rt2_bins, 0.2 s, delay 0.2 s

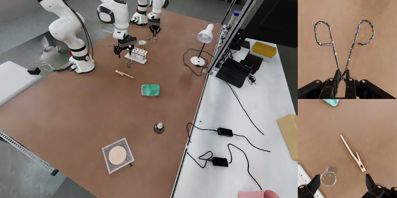R 340 -412 170, 0 0 -100, -52 -86 0, 89. L 332 189 76, 0 0 -100, -99 -17 0, 17. Camera 828 -1091 760, -20 55 -81, 90 44 7

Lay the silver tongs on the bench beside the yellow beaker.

0 128 128 128 128 128 128 1 123 114 118 128 128 128 255
